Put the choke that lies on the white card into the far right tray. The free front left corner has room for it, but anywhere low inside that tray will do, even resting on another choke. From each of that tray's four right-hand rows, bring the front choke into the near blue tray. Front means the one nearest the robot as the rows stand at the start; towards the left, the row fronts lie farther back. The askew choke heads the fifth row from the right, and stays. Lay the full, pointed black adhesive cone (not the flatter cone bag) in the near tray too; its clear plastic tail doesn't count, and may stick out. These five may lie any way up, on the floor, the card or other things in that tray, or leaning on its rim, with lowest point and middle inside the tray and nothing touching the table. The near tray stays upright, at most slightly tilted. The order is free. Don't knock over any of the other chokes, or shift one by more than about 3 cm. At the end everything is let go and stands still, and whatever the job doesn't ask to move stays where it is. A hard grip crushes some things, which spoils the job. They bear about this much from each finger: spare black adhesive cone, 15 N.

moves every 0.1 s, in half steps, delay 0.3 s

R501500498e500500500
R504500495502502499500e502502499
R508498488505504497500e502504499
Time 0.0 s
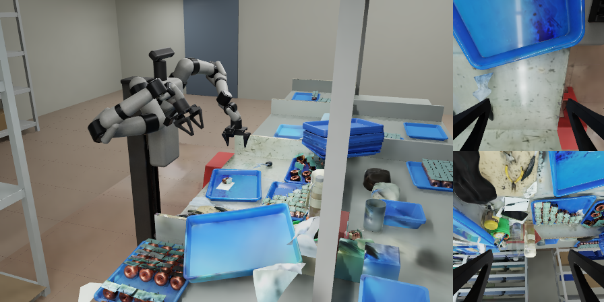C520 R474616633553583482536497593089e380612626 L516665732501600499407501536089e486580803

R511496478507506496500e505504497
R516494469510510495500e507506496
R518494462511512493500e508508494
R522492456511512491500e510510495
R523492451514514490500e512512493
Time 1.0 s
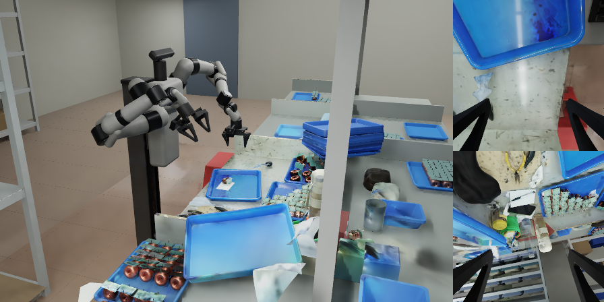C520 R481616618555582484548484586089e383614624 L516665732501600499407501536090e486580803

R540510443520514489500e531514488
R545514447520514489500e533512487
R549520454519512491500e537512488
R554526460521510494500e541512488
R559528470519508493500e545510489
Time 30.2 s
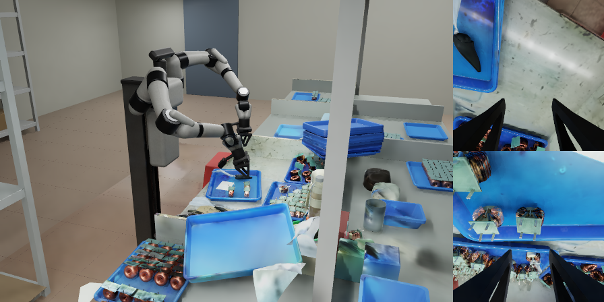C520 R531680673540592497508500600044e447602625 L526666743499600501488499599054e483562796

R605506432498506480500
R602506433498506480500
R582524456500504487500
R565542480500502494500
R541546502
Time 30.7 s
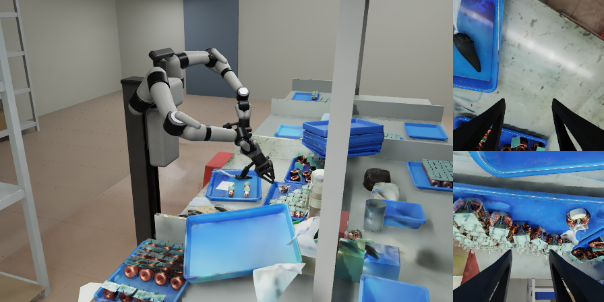C520 R558679650557582489516502599044e454605630 L526666743499600501488499599054e483562796

R526538510
R515516507
R505502504
hold
hold
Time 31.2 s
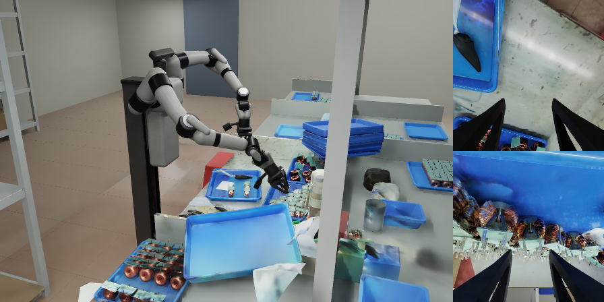C520 R571688645560579488518502598044e464611640 L526666743499600501488499599054e483562796

R499500496
R499500496
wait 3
R509510497500502500500
R518520495500506500500
R520528504
R518528516
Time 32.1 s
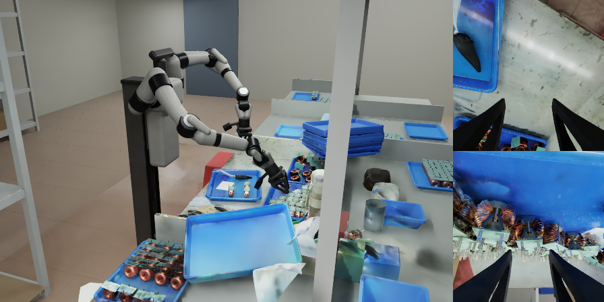C520 R572688645560579487518502598044e465611641 L526666743499600501488499599054e483562796

R509518513
R496516507
R494508505
R499504504
R498504501
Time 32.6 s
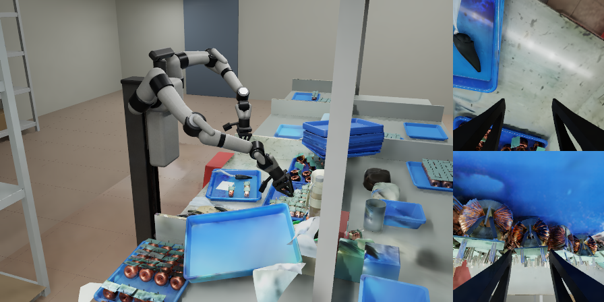C520 R576691644560579486521501598044e470612648 L526666743499600501488499599054e483562796

R498504501
R499502504
hold
R499502502500498500477
R499502502500498500477
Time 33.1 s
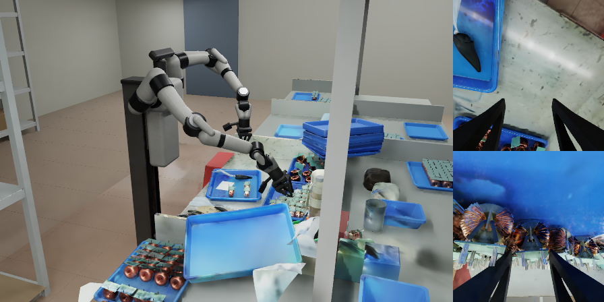C520 R576692644560579486521501598044e470612648 L526666743499600501488499599054e483562796

R499502502500500500486
R500500500500500500486
R499500502500500500487
R496482501
R491462501
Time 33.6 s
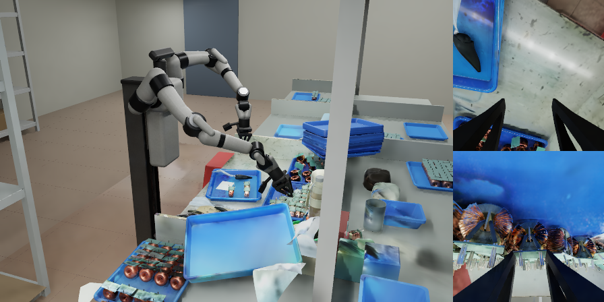C520 R576692644560579487520501598035e469612647 L526666743499600501488499599054e483562796

R481424500
R474392496
R450414527497498497490
R425458554496496499490
R403498579499496502490
R402506583501496502490
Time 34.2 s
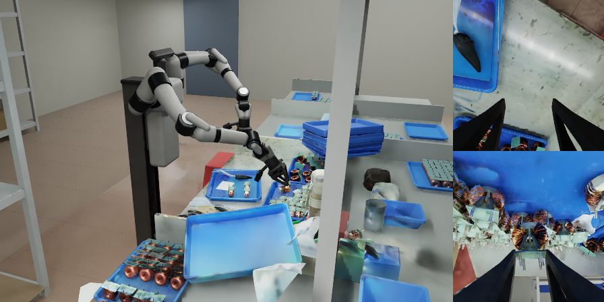C520 R570678650560579488519500598035e462608637 L526666743499600501488499599054e483562796

R406498580500496500490
R410494583498496499490
R410496590500496500490
R410502590502496501490
R435532564500496500490
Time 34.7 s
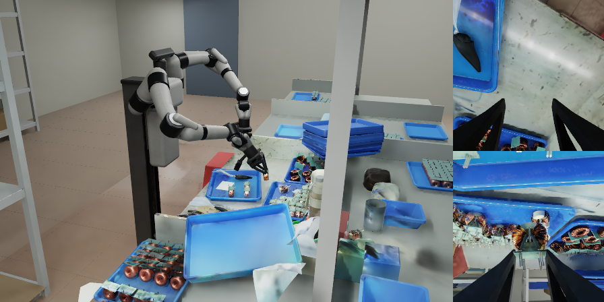C520 R547675673561579491513501599035e450607627 L526666743499600501488499599054e483562796

R459558540
R482568511498500499490
R496562507
R505542504
R505524504
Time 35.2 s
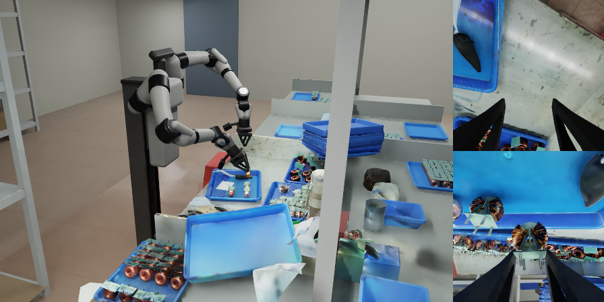C520 R530682690561579493509501600035e446612627 L526666743499600501488499599054e483562796

R505506504
R505500504
hold
hold
hold
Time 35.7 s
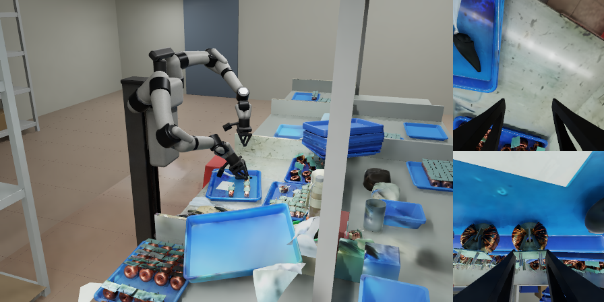C520 R529692690561579493509502600035e446618630 L526666743499600501488499599054e483562796

hold
R502498499501500498515
R500498500500498500515
R501498498500500500512
hold
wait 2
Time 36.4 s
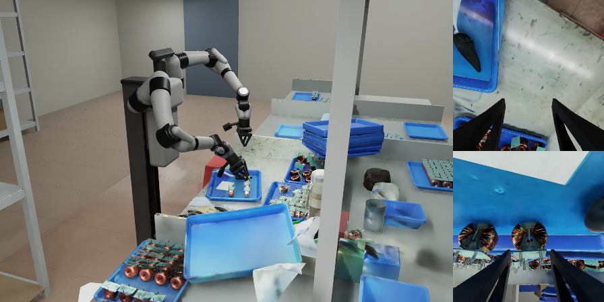C520 R529692691561579494508501600047e445618629 L526666743499600501488499599054e483562796

hold
R494482500
R487464502
R474424496
R460400488
R457400476
R459414469
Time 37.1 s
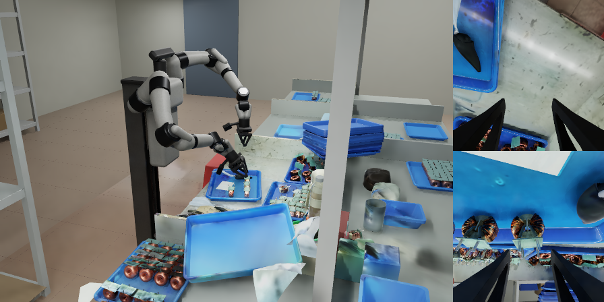C520 R528686692561579495508500600048e444615628 L526666743499600501488499599054e483562796

R468444474
R481466480
R491486489
R494498492e499482498
Re502486501
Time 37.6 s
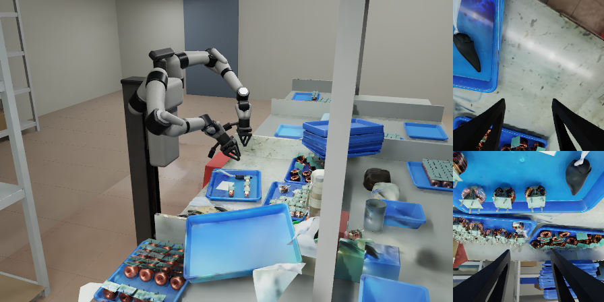C520 R519665688562578495508500600048e437601620 L526666743499600501488499599054e483562796

hold
hold
hold
hold
hold
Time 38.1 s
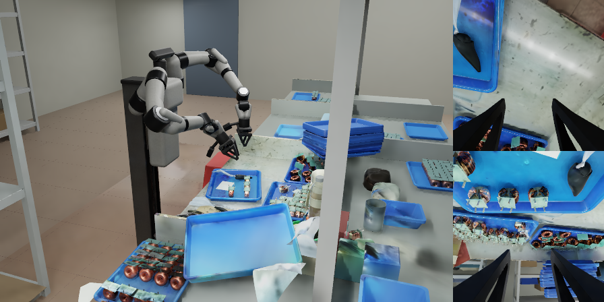C520 R517665687561579494508502600048e436598620 L526666743499600501488499599054e483562796

hold
hold
hold
hold
hold
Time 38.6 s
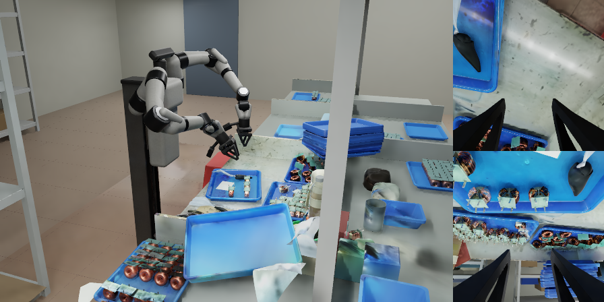C520 R517665687561579494508502600048e436598620 L526666743499600501488499599054e483562796

hold
hold
hold
hold
hold
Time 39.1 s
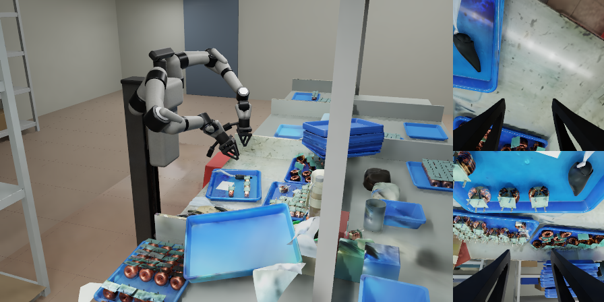C520 R517665687561579494508502600048e437598620 L526666743499600501488499599054e483562796

done
